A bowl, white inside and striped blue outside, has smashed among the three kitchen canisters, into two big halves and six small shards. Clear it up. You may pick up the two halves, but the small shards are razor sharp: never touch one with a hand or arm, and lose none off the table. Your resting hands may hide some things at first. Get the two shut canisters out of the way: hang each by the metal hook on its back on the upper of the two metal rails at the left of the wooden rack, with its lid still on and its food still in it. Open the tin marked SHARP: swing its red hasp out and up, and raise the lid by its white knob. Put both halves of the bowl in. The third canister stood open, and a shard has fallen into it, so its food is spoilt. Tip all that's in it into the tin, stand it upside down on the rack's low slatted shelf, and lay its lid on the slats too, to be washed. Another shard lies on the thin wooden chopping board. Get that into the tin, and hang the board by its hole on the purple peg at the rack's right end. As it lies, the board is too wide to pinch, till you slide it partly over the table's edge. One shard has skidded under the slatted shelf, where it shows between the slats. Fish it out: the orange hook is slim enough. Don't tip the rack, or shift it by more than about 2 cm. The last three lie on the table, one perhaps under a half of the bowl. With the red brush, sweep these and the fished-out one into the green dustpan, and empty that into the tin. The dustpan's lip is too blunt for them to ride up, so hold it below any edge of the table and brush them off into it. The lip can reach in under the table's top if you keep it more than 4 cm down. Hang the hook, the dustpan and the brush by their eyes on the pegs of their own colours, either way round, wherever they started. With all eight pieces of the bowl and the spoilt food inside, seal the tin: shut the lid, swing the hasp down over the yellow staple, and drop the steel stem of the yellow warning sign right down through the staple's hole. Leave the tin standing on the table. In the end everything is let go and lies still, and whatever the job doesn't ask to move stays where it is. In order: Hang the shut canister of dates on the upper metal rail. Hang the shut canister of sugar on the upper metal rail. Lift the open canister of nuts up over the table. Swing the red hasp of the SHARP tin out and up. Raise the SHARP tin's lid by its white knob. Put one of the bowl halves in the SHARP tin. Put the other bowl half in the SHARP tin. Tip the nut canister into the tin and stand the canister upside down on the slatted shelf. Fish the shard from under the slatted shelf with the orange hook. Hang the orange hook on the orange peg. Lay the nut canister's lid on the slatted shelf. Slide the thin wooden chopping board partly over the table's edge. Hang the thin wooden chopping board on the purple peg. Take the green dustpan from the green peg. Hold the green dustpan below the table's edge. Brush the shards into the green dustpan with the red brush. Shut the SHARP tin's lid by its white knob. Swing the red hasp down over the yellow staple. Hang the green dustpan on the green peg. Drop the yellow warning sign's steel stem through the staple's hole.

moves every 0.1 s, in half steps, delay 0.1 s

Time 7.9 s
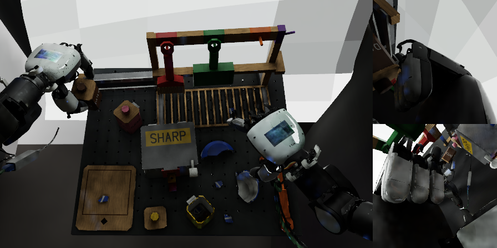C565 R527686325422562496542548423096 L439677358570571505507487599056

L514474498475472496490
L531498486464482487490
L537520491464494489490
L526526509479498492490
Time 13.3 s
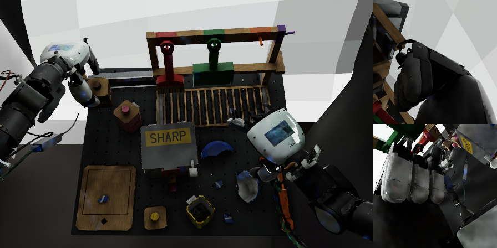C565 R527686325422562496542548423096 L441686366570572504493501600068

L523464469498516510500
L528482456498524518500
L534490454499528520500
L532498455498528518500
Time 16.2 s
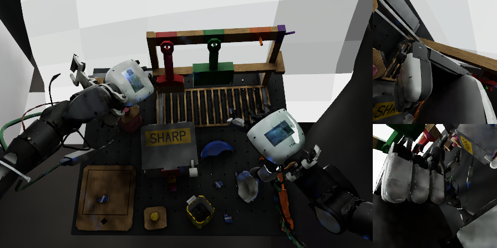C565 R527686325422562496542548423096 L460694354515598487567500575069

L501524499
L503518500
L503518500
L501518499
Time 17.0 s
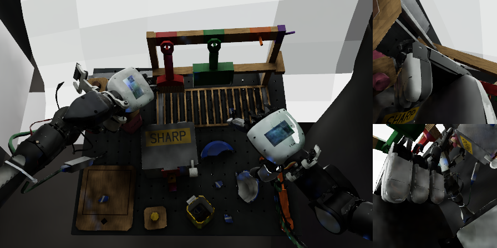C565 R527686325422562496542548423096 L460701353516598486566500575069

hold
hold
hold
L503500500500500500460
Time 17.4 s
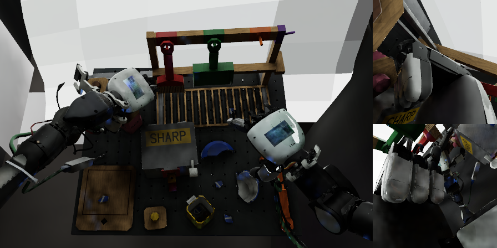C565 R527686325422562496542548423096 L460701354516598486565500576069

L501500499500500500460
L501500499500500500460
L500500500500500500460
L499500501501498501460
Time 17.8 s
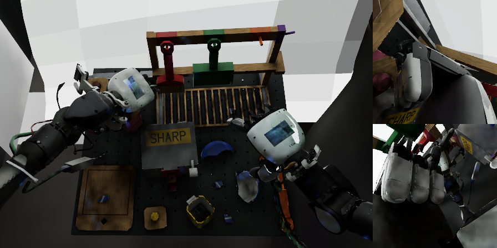C565 R527686325422562496542548423096 L460701354516598486565500576057

L500500500500498500460
hold
hold
hold
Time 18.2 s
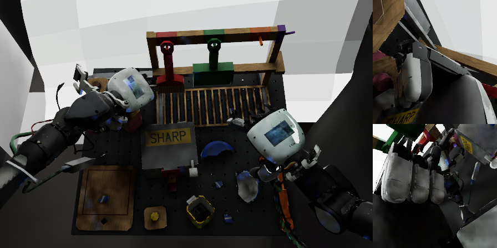C565 R527686325422562496542548423096 L460701354516598486565500576056

hold
L500484500
L500468500
L501454501
L497444505
L496452501503500503490
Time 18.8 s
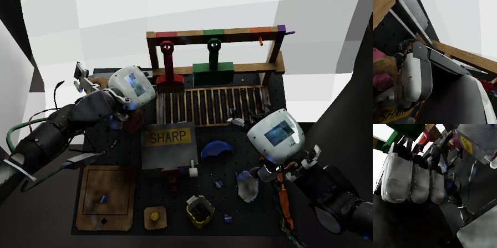C565 R527686325422562496542548423096 L461695353517597484565502576056

L499462493500498503490
L501470489498496504490
L501474489498496504490
L497474494501494504490
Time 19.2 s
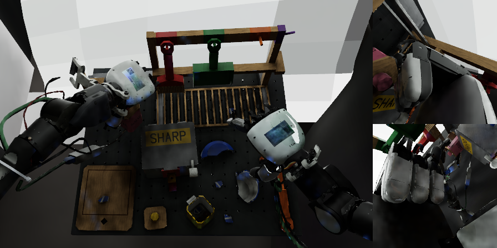C565 R527686325422562496542548423096 L462690350516597481562505579056

L496472496503490503490
L494470500504488504490
L494468503505488503490
L493470507505484503490
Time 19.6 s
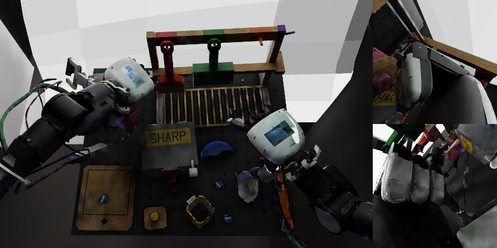C565 R527686325422562496542548423096 L461686349517597482554506584056

L493472507505480503490
L487478509504474504490
L487482512500470506490
L489488523498466507490
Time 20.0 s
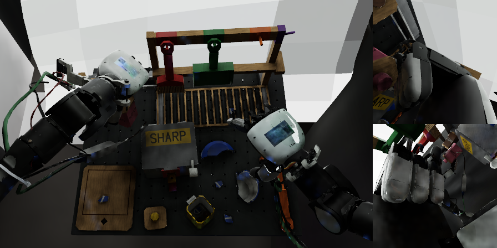C565 R527686325422562496542548423096 L458682350519597486536506593056

L498494531498464504490
L501500540498468504490
L502504541497472503490
L504504537499476501490
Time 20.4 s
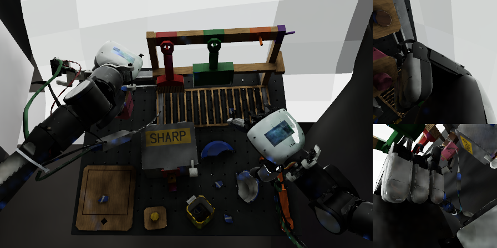C565 R527686325422562496542548423096 L457683356521597489513509599056

L507502523499488501490
L505502517499490501490
L503502519500488500490
L500502518500488500490
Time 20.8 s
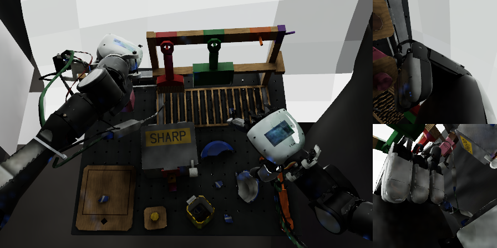C565 R527686325422562496542548423096 L457683360522597490503509599056

L500502518499490501490
L502502517499490501490
L503504516500488500490
L504502513500490500490
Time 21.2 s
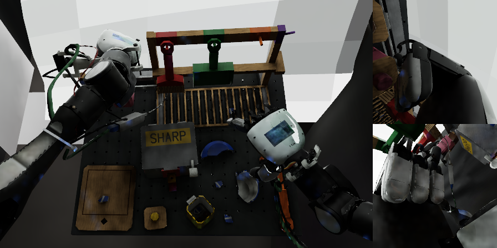C565 R527686325422562496542548423096 L457684364522597491496510599056

L502500509
hold
hold
hold
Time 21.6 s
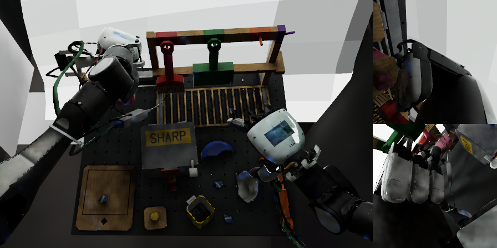C565 R527686325422562496542548423096 L457684365522597492494510599056

hold
L500502506
L499506511
L498506513
L501508513
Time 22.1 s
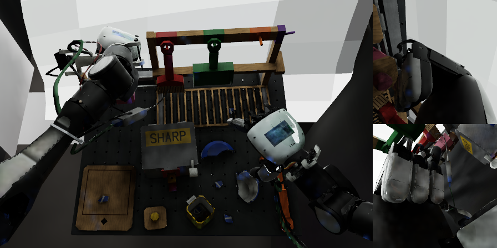C565 R527686325422562496542548423096 L457685366522597492493510599056

L502508509501498499490
L501510504
L501510501
L500510500
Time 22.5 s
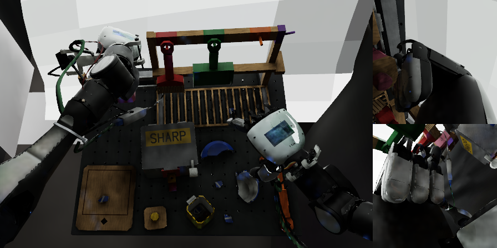C565 R527686325422562496542548423096 L457687367523597492492510599056

L500514500506502500490
L500516500508502500490
L500512500507504502490
L496510498507502502490
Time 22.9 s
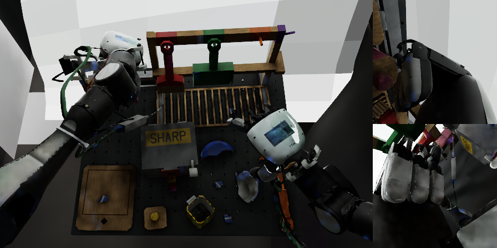C565 R527686325422562496542548423096 L458690367522597495493507600056

L494512500507500502490
L494512500507502502490
L494508500
L493502501
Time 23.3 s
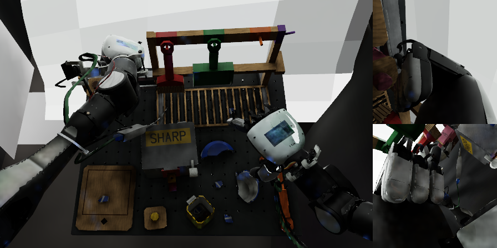C565 R527686325422562496542548423096 L458692367523597499493502600056

L493500501
L494498500
L494498500
L494498500
L496500501
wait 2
L497498500500498500523
L497498500500498500523
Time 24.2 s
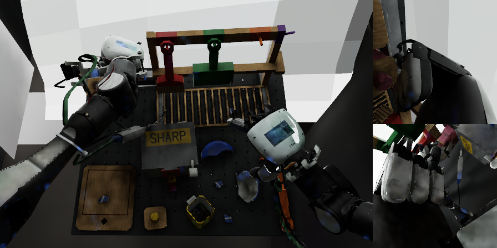C565 R527686325422562496542548423096 L458692367522597499493502600056

L497462500500500500518
L499426499499502501511
L494402481501504501507
L491400463503508503506
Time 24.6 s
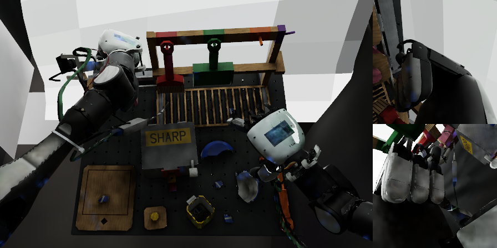C565 R527686325422562496542548423096 L457680366520598499495502600068

L509448447501514507505
L530490444500518508500
L538512450498518510500
L550516450498520510500
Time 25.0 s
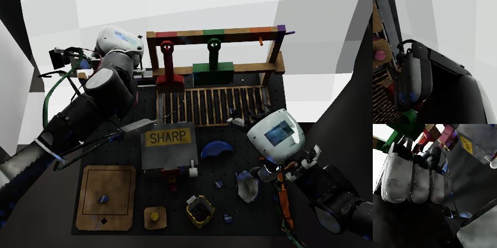C565 R527686325422562496542548423096 L461674356514599497506502600069

L550518448501522510500
L551520446501522510500
L547522442500522508500
L546520440500522508500
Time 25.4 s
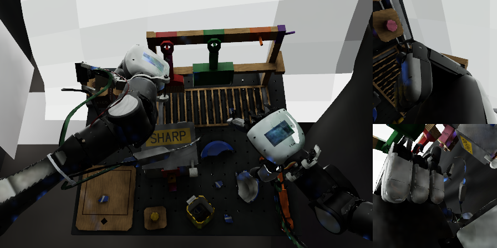C565 R527686325422562496542548423096 L471677347507600497520502598069

L543518440500520508500
L542518439501520507500
L542516436501522507500
L541516434501522507500
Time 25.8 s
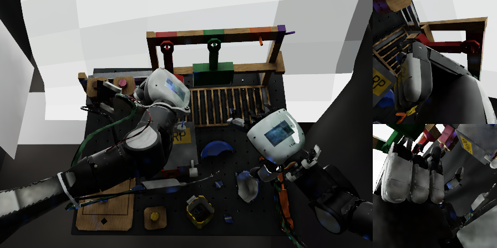C565 R527686325422562496542548423096 L480681335501600497534502594069

L538514434501520504500
L535514431501520504500
L535514431501520504500
L534512430500522503500
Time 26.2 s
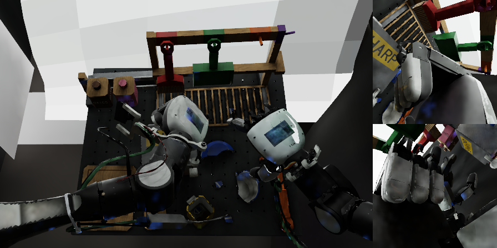C565 R527686325422562496542548423096 L487683323498600499546502589069

L532510428501522501500
L530510428500520500500
L530512428500520500500
L529516431500522500500
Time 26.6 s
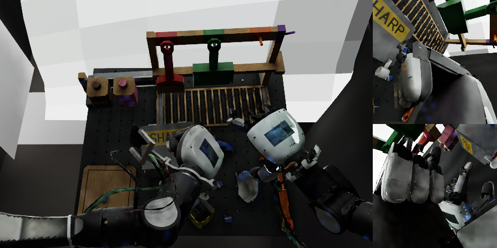C565 R527686325422562496542548423096 L494685310498600500558501582069

L529516436500522500500
L521512457500514500500
L520512469499510499500
L521516473500510497500
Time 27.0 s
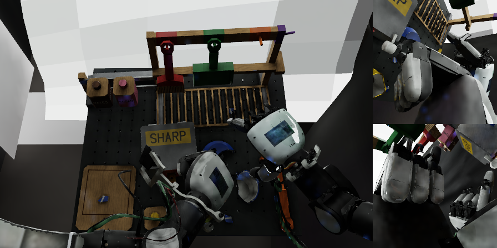C565 R527686325422562496542548423096 L498687301498600500566501575069

L520518474499510499500
L518516476499510499500
L515512481499508499500
L512510484500508500500
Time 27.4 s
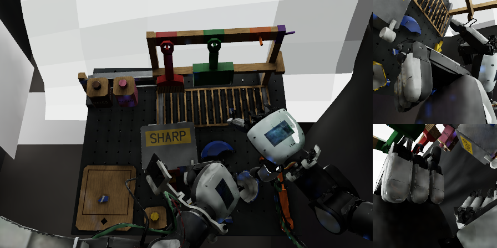C565 R527686325422562496542548423096 L501690298499600501570500572069

L511510485500506500500
L511510485499506499500
L511508485
L509508486500506500500
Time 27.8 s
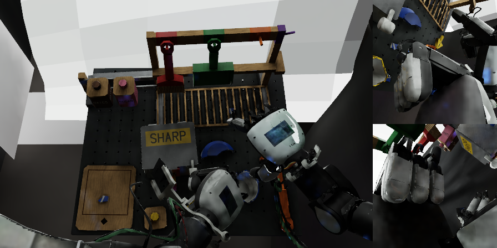C565 R527686325422562496542548423096 L503692296500600501572500569069

L508506491
L502504493
hold
hold
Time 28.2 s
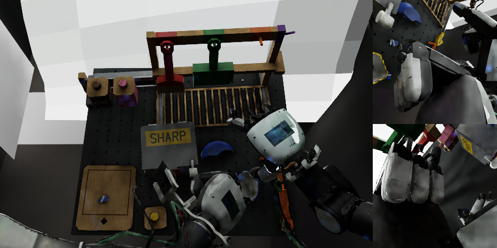C565 R527686325422562496542548423096 L504692294500600501574500568069

hold
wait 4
L499514499499500499493
L499526499499500499493
L497530497
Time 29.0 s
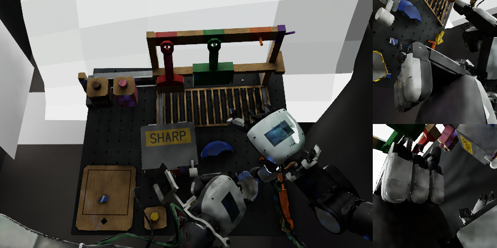C565 R527686325422562496542548423096 L504694294501600500574499567069

L497526500
L500520500
L501516501
L501516501
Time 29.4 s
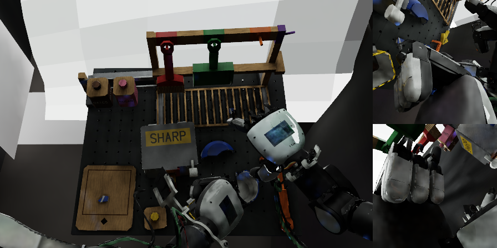C565 R527686325422562496542548423096 L503699294500600500574500568067

L501516501499502501500
L500516500
L500510500
L500504500
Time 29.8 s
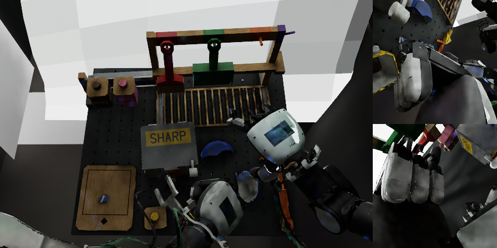C565 R527686325422562496542548423096 L503701293500600499574501567067

L503502500
hold
hold
L501500501500500500460
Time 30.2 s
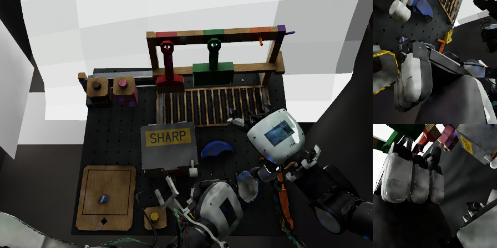C565 R527686325422562496542548423096 L504701293500600499574501567067

L500500503500500500460
L500500503500500500460
L500500503500500500460
L501500501500500500460
